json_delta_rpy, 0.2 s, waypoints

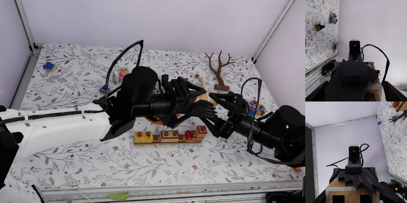R 215 -48 263, 53 85 3, -14 12 -98, 74. L 218 -9 273, 19 -97 -14, 12 -12 99, 85. Camera -122 206 699, 62 -18 -77, -10 -98 15

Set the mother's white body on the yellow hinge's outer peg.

{"right": {"position": {"x": 0.0, "y": -0.5, "z": -0.2}, "rotation": {"roll": 0.0, "pitch": 0.3, "yaw": -0.7}, "grip": 0.65}, "left": {"rotation": {"roll": 0.0, "pitch": 0.1, "yaw": -0.1}, "grip": 0.53}}
